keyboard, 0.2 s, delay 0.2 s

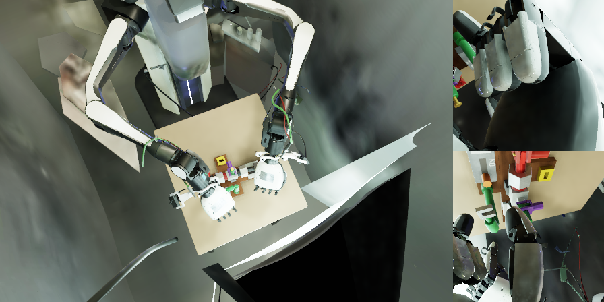R -16 1323 240, 52 68 51, -50 -24 83, 40, tips 42 106 67, 46 41 73, 22 75 5, 35 74 -9, 46 75 -28. L 148 1348 312, -36 90 26, -19 21 -96, 36, tips 38 -104 73, 39 -43 75, 22 -73 14, 36 -74 -2, 51 -73 -16. Camera 1452, 0 96 28, 100 0 0

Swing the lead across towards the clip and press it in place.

R> a6 w13 z6 L> z5
